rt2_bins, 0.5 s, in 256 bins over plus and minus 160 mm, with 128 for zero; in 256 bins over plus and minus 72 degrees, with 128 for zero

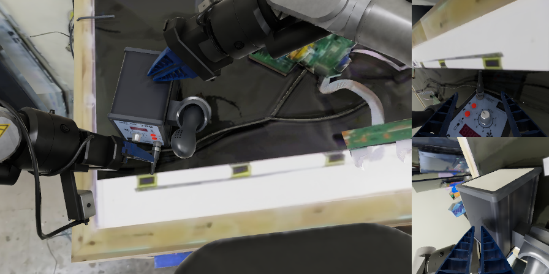R 457 72 155, 0 79 -62, -34 -58 -74, 10. L 332 132 67, -2 -57 -82, 22 80 -56, 68. Camera 141 18 720, 32 -3 -95, -11 -99 0

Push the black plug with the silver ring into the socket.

0 128 117 169 128 128 128 129 128 128 129 128 127 128 79
